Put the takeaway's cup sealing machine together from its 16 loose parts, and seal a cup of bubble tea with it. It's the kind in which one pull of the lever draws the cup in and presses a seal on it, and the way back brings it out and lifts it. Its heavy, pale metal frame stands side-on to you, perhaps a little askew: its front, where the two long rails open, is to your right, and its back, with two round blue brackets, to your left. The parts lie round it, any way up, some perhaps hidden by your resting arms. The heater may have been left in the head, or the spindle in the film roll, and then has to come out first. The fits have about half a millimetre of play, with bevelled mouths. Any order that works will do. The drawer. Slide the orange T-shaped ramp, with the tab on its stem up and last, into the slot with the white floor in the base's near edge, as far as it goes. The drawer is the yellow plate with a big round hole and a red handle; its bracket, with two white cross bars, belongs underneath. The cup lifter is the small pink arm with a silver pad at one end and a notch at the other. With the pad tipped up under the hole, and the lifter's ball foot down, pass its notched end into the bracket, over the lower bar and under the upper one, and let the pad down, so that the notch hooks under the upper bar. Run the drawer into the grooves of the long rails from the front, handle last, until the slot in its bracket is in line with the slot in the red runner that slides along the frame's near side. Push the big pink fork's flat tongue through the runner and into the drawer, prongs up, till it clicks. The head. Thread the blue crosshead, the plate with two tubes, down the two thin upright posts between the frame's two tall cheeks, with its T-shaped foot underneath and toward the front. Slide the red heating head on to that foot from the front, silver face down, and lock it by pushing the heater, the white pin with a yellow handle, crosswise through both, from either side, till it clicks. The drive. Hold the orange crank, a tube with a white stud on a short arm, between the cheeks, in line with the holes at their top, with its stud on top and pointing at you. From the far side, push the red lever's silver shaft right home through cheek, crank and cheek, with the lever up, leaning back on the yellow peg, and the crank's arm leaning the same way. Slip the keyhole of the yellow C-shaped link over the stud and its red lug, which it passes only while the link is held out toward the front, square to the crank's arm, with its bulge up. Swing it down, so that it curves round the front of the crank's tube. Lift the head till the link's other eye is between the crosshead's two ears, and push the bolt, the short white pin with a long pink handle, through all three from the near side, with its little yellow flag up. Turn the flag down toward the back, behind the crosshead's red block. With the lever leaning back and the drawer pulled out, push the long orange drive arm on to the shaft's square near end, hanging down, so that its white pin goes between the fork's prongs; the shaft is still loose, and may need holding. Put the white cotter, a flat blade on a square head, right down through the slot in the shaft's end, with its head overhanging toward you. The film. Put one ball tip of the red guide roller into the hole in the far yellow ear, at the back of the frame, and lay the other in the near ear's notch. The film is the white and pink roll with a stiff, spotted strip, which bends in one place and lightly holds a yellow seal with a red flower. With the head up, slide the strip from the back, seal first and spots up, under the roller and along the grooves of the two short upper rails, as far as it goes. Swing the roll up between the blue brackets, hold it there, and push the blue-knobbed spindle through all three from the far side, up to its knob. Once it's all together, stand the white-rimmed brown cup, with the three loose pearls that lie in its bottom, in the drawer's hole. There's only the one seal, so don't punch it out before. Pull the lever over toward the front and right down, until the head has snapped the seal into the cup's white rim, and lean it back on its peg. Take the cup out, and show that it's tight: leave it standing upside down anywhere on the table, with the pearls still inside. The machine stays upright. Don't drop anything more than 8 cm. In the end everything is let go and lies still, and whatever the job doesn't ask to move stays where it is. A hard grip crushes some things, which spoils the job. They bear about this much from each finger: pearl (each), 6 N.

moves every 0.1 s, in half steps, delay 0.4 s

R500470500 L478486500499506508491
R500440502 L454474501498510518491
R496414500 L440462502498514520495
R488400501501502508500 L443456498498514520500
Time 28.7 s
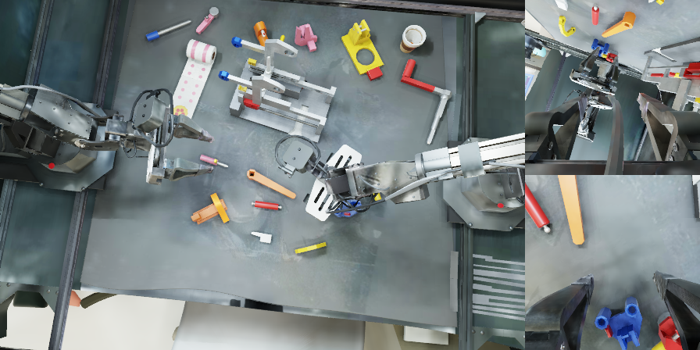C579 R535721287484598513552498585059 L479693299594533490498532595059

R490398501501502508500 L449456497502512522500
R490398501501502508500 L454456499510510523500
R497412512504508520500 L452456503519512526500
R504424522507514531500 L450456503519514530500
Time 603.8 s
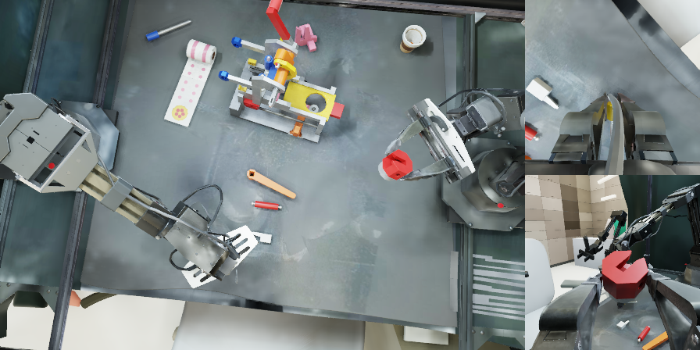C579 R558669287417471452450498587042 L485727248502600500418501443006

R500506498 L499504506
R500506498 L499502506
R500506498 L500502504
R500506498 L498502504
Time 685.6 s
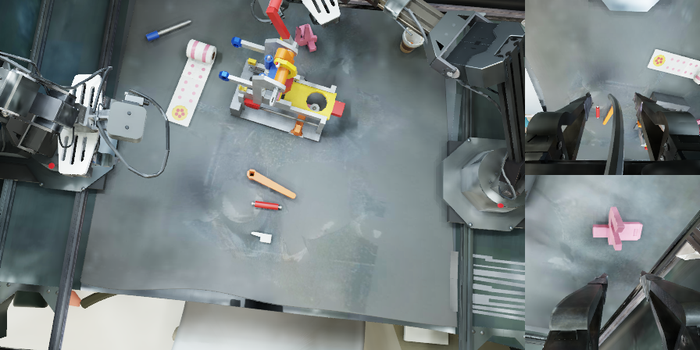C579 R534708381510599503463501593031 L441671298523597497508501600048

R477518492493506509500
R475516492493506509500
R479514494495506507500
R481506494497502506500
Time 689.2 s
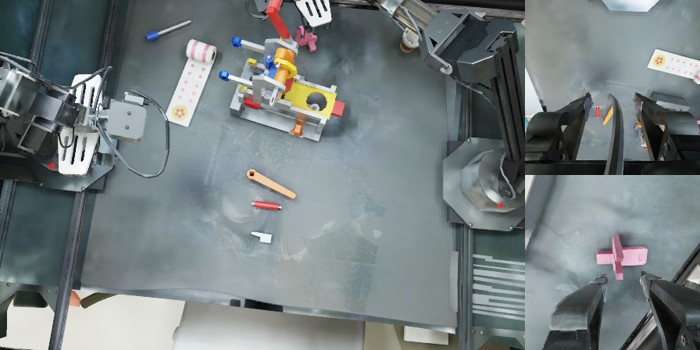C579 R530714380502600494470506595031 L441671298523597497508501600048

R499520492
R497520490
R501522492
R501522492
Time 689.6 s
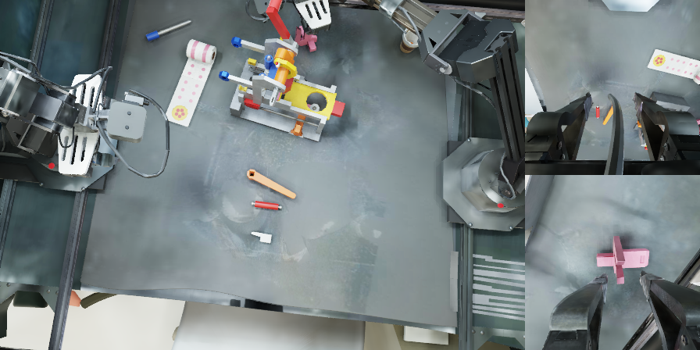C579 R530716379502600494470507595031 L441671298523597497508501600048

R501520494
R499520492496500498500
R499520492
R501520494
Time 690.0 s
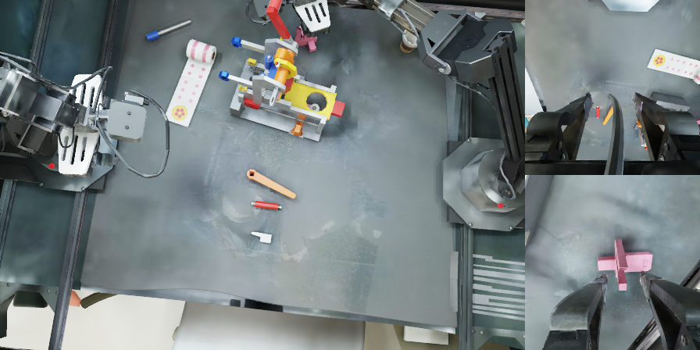C579 R530718379502600493470507595031 L441671298523597497508501600048

R502518496
R501518494
R502514496
R500510496
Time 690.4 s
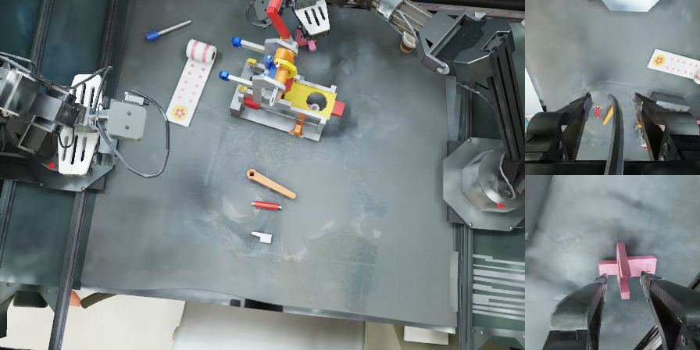C579 R530721378503600492470509595031 L441671298523597497508501600048

R500508496
R500508496
R500508496
R500508496
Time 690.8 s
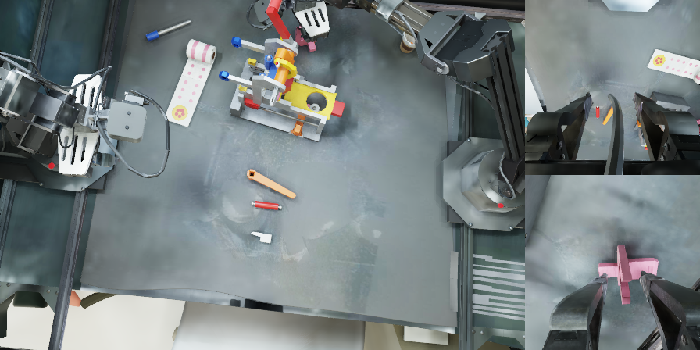C579 R531722378502600492470509595031 L441671298523597497508501600048

R500508496
R500506496
R500506496
R500504496
R500504498
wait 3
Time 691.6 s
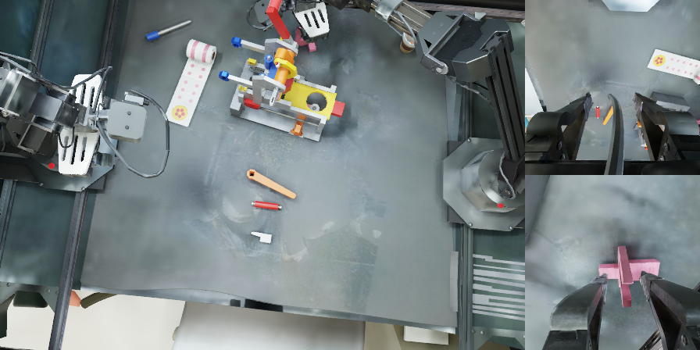C579 R531723378503600491470509595031 L441671298523597497508501600048

hold
R500500498500500500468
R500498498500500500468
R500498498500500500482
R498498498500500500494
R498498498500500500494
R498498498500500500494
hold
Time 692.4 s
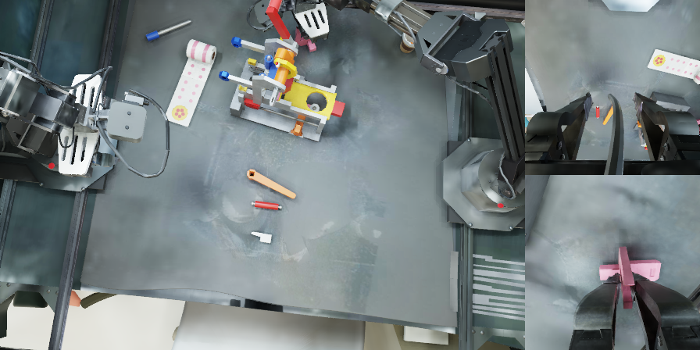C579 R531723378503600491470510595007 L441671298523597497508501600048

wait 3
R498480498
R500462498
R498434504500506504494 L525494489504486496484
R501416508503512508494 L550488481509472487484
R503398512504522516494 L562484474512470483491
R510388515504528518494 L560482474510474483500
R512400515504526518494 L550484481509478485500
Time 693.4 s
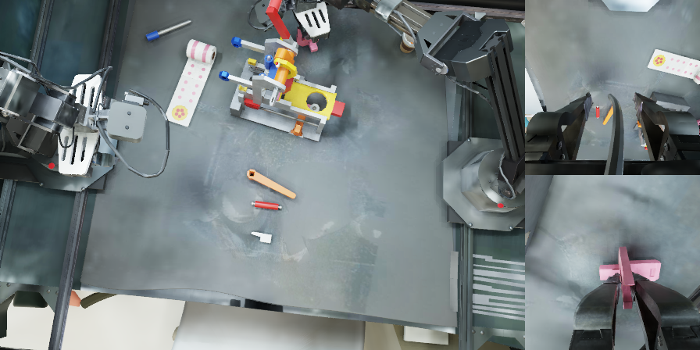C579 R531721377504599489471512595007 L442672298523597499504500600042

R511402509504526518494 L551486483509478485500
R508400499502528520494 L552484481511476485500
R508410495500524516494 L547486483509478487500
R507412485498524516494 L547486483509478485500
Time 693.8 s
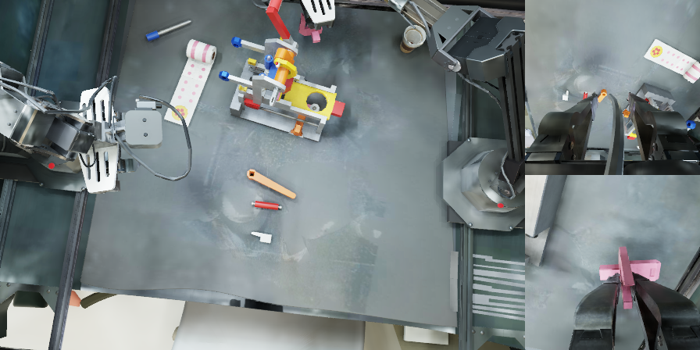C579 R533707378496599488484511598007 L452670294530595511485493599033

R504410478496524517494 L549486483511476485500
R504410476496524517494 L547488483511478485500
R502416464493522515494 L545488483509478487500
R500420456491522515494 L545488483509476485500
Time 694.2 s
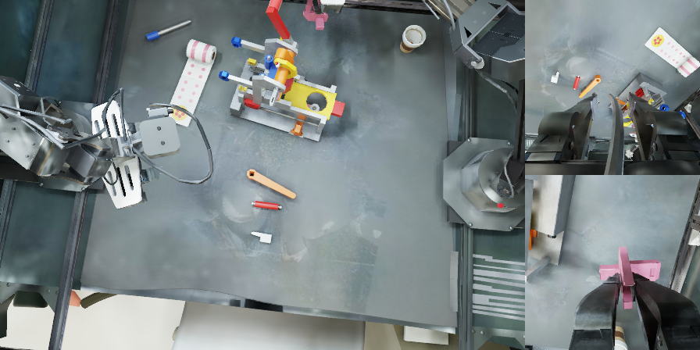C579 R534694377486598488499512599007 L460669291534592521470490595033

R497420448489520515494 L547488483509476485500
R490428439489516513494 L547488483509476485500
R485436429487512511494 L547490483509476485500
R482442421485510510494 L547490483511476485500
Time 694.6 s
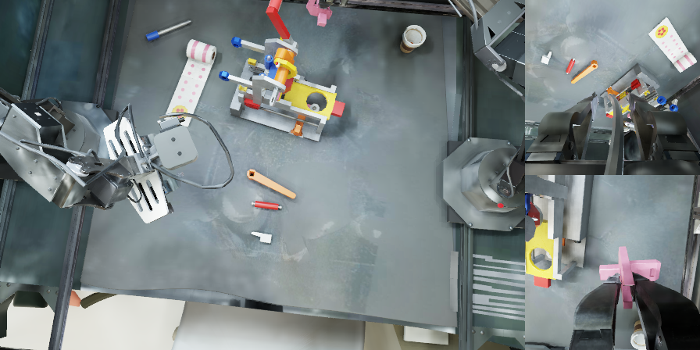C579 R534682371476596486513517598007 L469669288536588532454487588033

R484458443491506509494 L529488489507486489500
R484466441491502507494 L529488491507486489500
R483470433488502505494 L535490488507480487500
R478464418486502505494 L543490486509476485500
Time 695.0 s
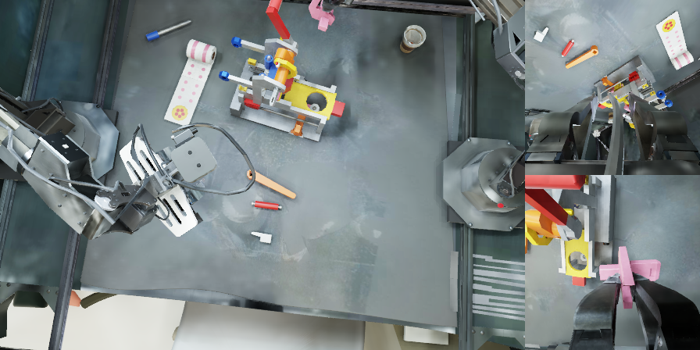C579 R533672361469593481522527594007 L477669285537583543441486579033

R482472438490500503494 L529488489505484487500
R481476436490498503494 L529488489505484487500
R481482428486498501494 L535488488507480485500
R477478416484498502494 L541490486509476485500
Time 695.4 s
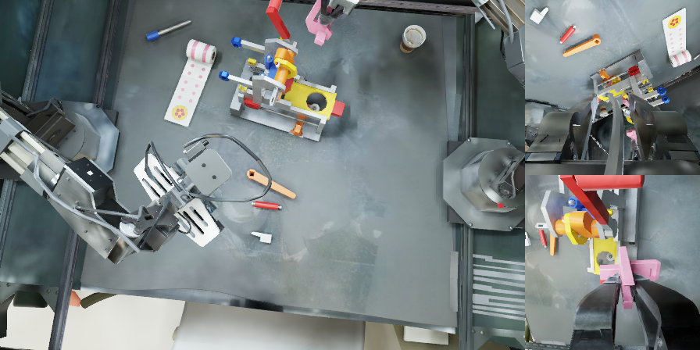C579 R530668350467591475525534591007 L483670283535579551431485571033

R481482436490496501494 L525488489505484489500
R484484437490494501494 L527488491505484487500
R481488430488494499494 L533488489507480485500
R475486416486494497494 L541492486509476485500
